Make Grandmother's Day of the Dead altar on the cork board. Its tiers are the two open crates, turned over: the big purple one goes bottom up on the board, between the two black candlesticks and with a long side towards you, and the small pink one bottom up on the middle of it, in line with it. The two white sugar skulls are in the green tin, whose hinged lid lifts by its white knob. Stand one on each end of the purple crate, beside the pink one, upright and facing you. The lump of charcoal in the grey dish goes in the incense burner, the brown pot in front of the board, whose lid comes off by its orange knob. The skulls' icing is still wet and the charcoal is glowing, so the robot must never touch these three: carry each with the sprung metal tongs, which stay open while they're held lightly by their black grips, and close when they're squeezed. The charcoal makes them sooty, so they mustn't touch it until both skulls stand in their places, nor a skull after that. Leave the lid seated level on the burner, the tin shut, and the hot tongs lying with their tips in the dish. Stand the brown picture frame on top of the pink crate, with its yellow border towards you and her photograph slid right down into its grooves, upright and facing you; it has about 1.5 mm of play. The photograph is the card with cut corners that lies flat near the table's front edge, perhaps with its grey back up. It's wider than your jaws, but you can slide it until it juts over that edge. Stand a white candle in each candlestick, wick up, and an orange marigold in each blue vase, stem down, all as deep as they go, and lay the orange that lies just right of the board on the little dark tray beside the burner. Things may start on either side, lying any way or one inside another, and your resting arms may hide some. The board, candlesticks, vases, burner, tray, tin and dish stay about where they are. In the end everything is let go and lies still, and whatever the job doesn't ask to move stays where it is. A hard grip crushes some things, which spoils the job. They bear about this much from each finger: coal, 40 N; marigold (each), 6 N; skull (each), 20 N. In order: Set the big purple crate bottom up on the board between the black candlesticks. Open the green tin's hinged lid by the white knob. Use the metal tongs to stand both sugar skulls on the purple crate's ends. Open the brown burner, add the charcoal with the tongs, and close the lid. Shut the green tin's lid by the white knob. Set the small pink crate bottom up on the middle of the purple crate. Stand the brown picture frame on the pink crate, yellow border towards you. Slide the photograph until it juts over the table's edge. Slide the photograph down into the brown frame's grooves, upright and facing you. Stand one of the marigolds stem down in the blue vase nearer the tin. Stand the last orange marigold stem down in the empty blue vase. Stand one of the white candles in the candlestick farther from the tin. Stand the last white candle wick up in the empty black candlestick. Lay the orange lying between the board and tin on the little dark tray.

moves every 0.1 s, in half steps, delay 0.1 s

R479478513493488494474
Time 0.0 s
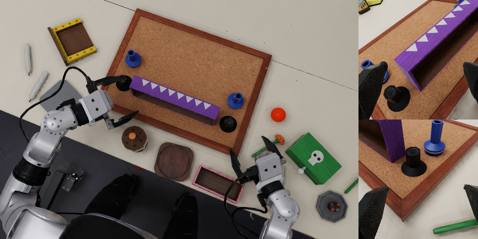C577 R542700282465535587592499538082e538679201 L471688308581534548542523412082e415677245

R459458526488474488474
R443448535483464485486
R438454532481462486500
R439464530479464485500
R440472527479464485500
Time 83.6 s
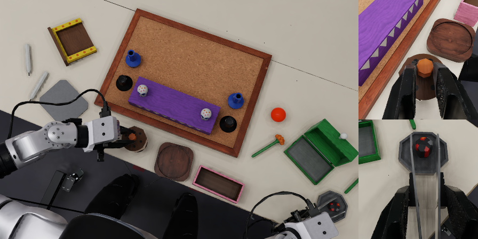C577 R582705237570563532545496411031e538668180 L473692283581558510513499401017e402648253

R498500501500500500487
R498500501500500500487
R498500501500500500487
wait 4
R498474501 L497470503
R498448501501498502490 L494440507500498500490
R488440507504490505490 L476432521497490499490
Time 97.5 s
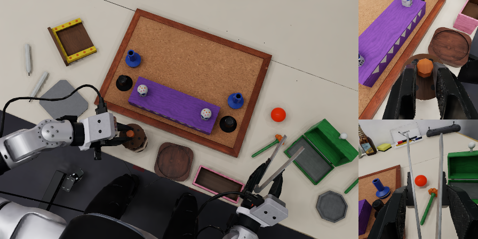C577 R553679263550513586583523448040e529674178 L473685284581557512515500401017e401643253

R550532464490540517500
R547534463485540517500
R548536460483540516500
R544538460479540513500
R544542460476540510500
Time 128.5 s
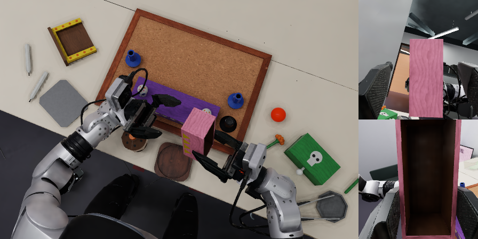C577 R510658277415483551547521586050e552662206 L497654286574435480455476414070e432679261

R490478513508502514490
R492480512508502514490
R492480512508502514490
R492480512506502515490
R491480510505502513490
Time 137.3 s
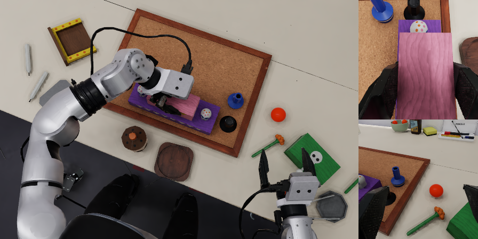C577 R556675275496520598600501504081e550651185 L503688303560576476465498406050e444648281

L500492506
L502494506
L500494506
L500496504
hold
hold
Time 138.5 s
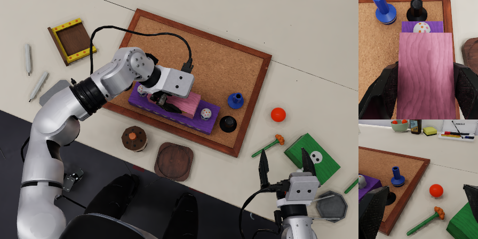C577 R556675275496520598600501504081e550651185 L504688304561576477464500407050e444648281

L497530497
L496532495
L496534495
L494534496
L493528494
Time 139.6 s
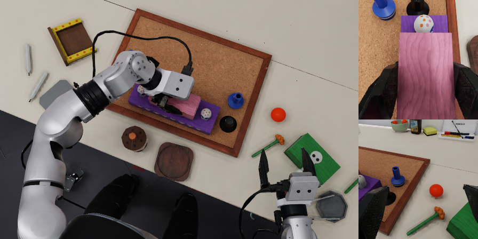C577 R556675275496520598600501504081e550651185 L504693304561576477465500406050e445651281

L497508497
L499504498
hold
hold
L500500500498500501532
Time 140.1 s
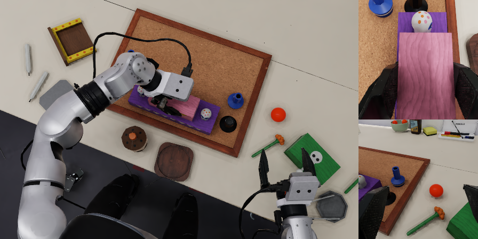C577 R556675275496520598600501504081e550651185 L503693303560576477465499406050e445651281

L500500500498500501532
L500500500500500500527
L500498500500500500507
hold
hold
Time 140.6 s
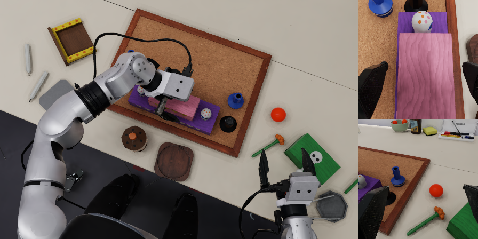C577 R556675275496520598600501504081e550651185 L504694303560576476465499406080e444651281

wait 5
L482478508
L461456516502498499500
L448448522504490498500
L452448520504484494500
L448458522505476491500
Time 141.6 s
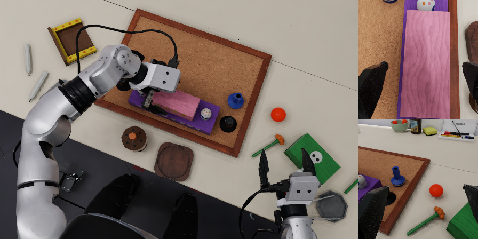C577 R556675275496520598600501504081e550651185 L494689307560578481470500405080e438648281

L444472521505470491500
L442482522504464494500
L445486523506460493500
L445490523506458493500
L446492522508458492500
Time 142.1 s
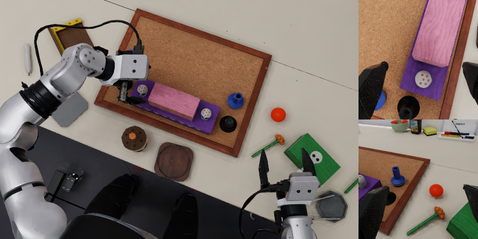C577 R556675275496520598600501504081e550651185 L479684314564577502497505400080e424645277

L449492523508458492500
L450492525508458492500
L450492525508458492500
L450494525508458492500
L450496525508456492500
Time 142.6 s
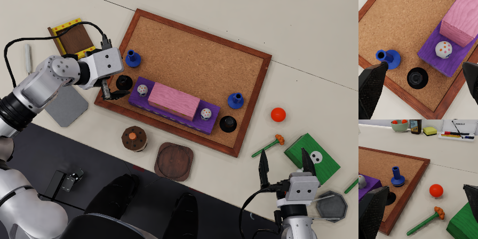C577 R556675275496520598600501504081e550651185 L465684319560574530533512406080e414644270

L450496525510456494500
L450496525510456494500
L450496525510456494500
L452496524510456494500e484514478
L450498525508454494500e486518482
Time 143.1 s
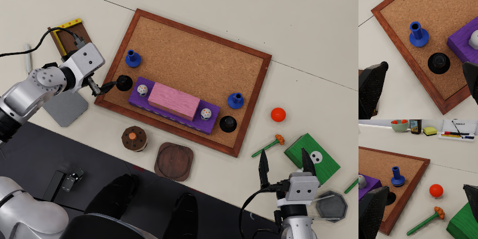C577 R556675275496520598600501504081e550651185 L453685324548570553562516423080e409645264

L451496527510454494500
L452498524510454494500
L453504522508456494500
L455502521511456495500
L455504521511454495500
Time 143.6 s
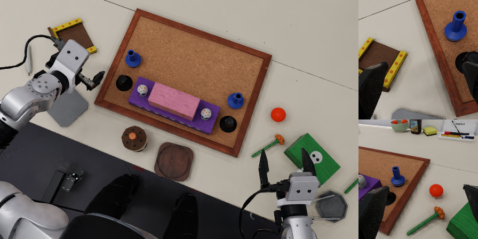C577 R556675275496520598600501504081e550651185 L444686328530566569582518446080e407649262

L454508519509454496500
L456510518508454494500
L453512517509454496500
L452514516509452496500
L452514516509452496500
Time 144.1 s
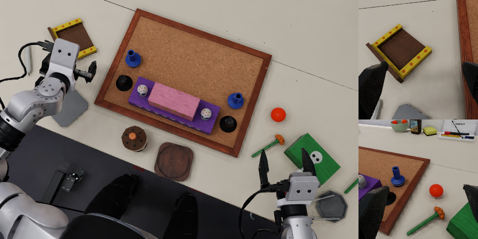C577 R556675275496520598600501504081e550651185 L436689332507560580596519477080e408655261

L453518513507452497500
L453516513508454499500
L458514513510454498500
L464512513512454497500
L473506509509470501500
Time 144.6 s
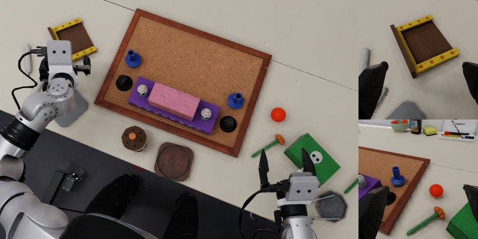C577 R556675275496520598600501504081e550651185 L429694335481557580598516512080e413662262

L477506507507472501500
L479506507508472503500
L482508508509472501500
L483502505507482501500
L486502504505484502500
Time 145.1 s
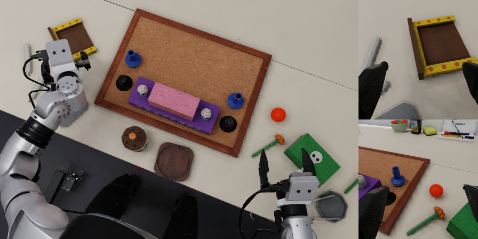C577 R556675275496520598600501504081e550651185 L425697336464553576593514534080e418668264

L491504504507482501500
L492508506507478501500
L489508505507476501500
L491504504505484502500
L492498501503494503500
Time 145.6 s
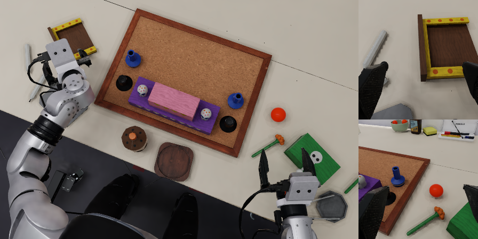C577 R556675275496520598600501504081e550651185 L424700336454552572587513547080e422670265

L496494502
L501494502
L501494502
L501494502
L501494502
hold
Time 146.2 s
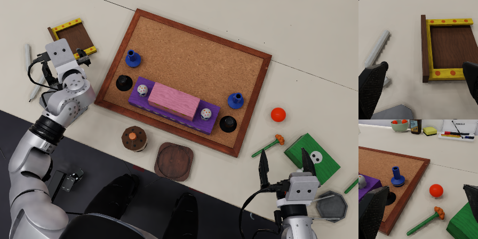C577 R556675275496520598600501504081e550651185 L423699336453551572587513548080e423670265

hold
hold
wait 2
L497502503502498499460
L495504509502498499460
L490510522502498499463
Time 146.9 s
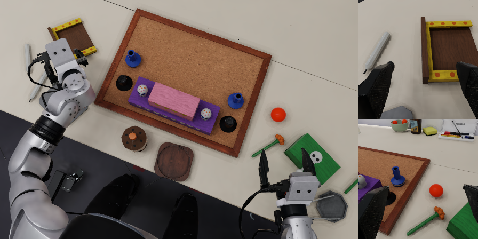C577 R556675275496520598600501504081e550651185 L423699337452550572587513548057e423670265

L488514529501500497482
L489514526499498498493
L489514520
L492514516
L491514515
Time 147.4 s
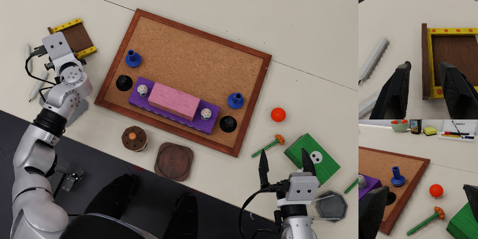C577 R556675275496520598600501504081e550651185 L420701342452550572586512549030e426668268

L495512515
L497510514
L497510514
L496510512
L499506507
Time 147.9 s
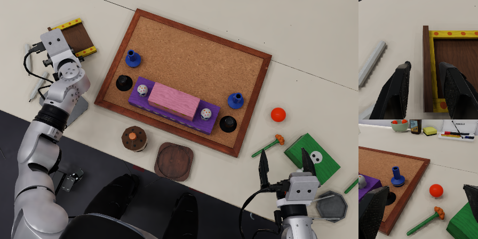C577 R556675275496520598600501504081e550651185 L418703345451550572586512550030e428667270

L502504504
L505502502
L505500502
L508500503
L507500501
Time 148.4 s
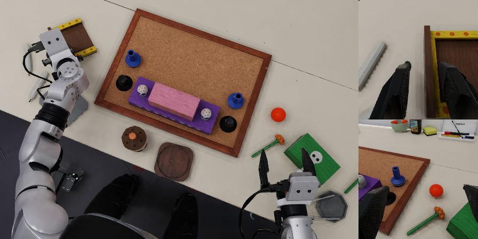C577 R556675275496520598600501504081e550651185 L417703345452550572586512549030e429667270

L504500500
hold
hold
hold
L502502499502500499469
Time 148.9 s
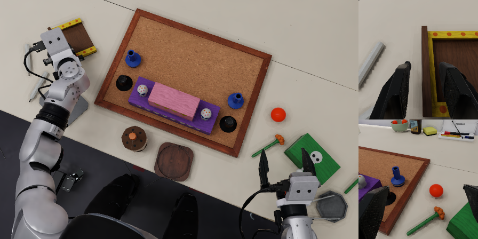C577 R556675275496520598600501504081e550651185 L418703346452550572586512549030e429667271

L500502500502500499469
L500502500500500500484
L497502499500500500493
L497502499500500500493
L497502499500500500493
hold
L497502499
L497502499
L495502498
hold
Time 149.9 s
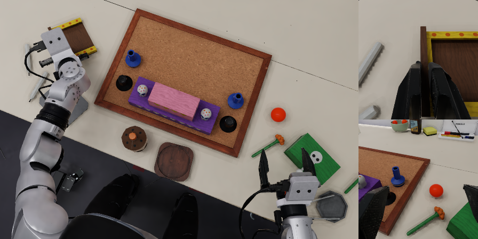C577 R556675275496520598600501504081e550651186 L418703346453550573587511549008e429667271

hold
R480488519505496513460 L499472498
R460476538513492525460 L499444498
R462482533510492524473 L504450498
R459488532506492526492 L516458498504508494493
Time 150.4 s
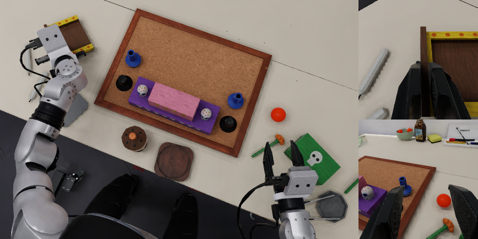C577 R553671279491514599599507508045e551653188 L417698346452549573586513549008e426666270

R451484538510490530500 L522456495509512490493
R459484532508492525500 L517462499510510492493
R459488532506490526500 L526462500512514488493
R452482540510490528500 L529464497516518487493
R460482534510492524500 L524468496514516488493
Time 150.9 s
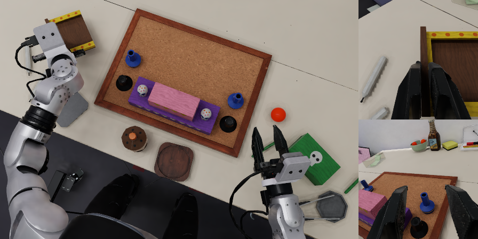C577 R543666288483502598595527516041e551660195 L421691344461546579591507541008e421665267

R459488532508492525500 L536466498519520483493
R454480541510490528500 L542464496523524482493
R460482534508492525500 L532468498520518485493
R460484534507492523500 L542460496521520483493
R452480540512490528500 L549456493525524481493
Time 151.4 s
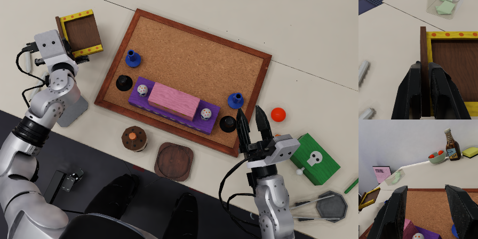C577 R536662295478492597588541523041e549667203 L428687343476540588596495528008e417667263

R460480534509490522500 L538464493520518485493
R462482533509490522500 L545456494522518484493
R455476538511490526500 L554450490524520486493
R456476536512490523500 L550456490521520487493
R459478532511492521500 L554454488521518487493
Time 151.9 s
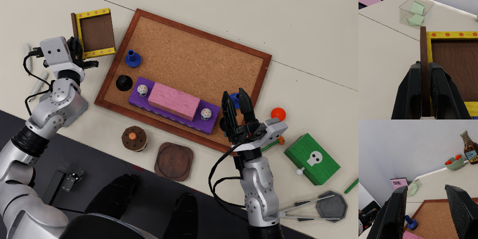C577 R527658303475479595577555532041e544673213 L438681341495529595598483510008e415668260

R457476533511490521500 L561454485520518485493
R452472535514490522500 L565454484520520485493
R468482522508492514500 L568456482519520488493
R480490510504496505500 L571456483519520488493
R487492501 L575454482520522485493
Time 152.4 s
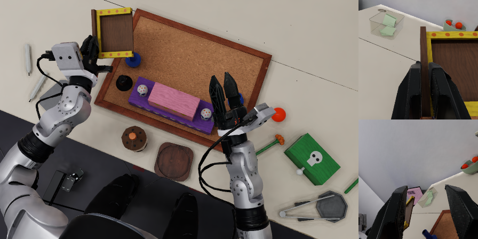C577 R521655309476470592568563538041e539676221 L453674337513517598596474492008e417671259

R487490501 L578446485522522484493
R487490501 L580444484522522486493
R487490501 L582444483522522486493
R489492500 L556458488517514489493e529514507
R491494499 L556460488517514489493e531516507
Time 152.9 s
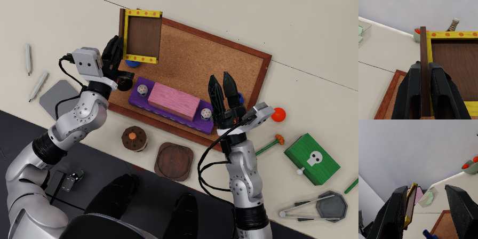C577 R520654309475470592567563539041e539676221 L469666334528503596591468474008e422673261

R494494500 L564456488519518488493
R496496500 L574448486522520486493
L578456485522522486493
L573460487521520487493
L564464488519518488493
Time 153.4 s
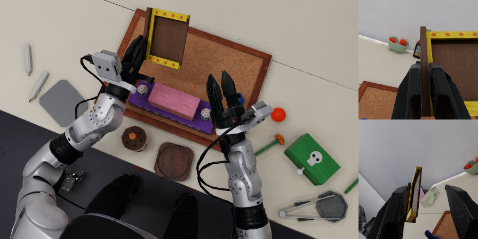C577 R519654309474469591567562540041e539676222 L482661331540491591584465459008e428676262

L551470492515516489493
L543476493513514490493
L537478495513512490493
L534478494513512490493
L528478495511510491493
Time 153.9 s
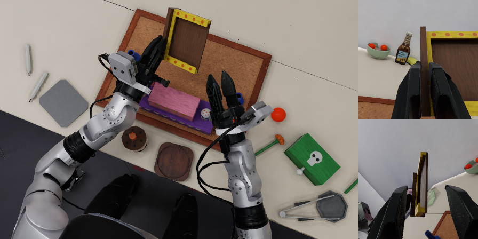C577 R519654309474469591567562540041e539676222 L493659330549480585577465447008e434677263

L524478496510510492493
L524478496510508492493
L524478496510508492493
L526478494510508492493
L519478494508508494493
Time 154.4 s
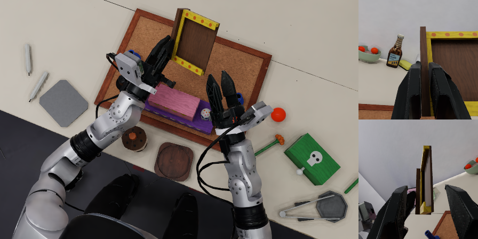C577 R519654309474469591567562540041e539676222 L496659330552476582574465443008e436678263

L513478495507506495493
L509478496507504495493
L507478497504502494493
L507478497504502494493
L509478496504502494493
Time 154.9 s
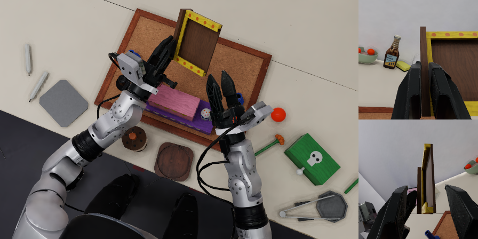C577 R519654309474469591567562540041e539676222 L497659330553474581573465441008e437678263

L507482497
L504488498
L502494499
hold
hold
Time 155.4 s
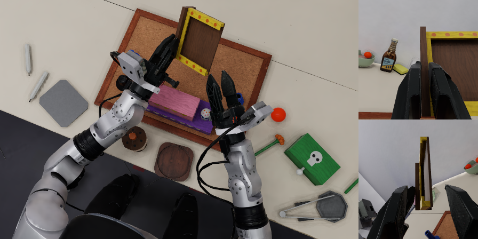C577 R519654309474469591567562540041e539676223 L498656329553472580571464440008e438677264

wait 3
R498498520
R493496540500498500500
R496498536
R496502532
R495500530
R492496532
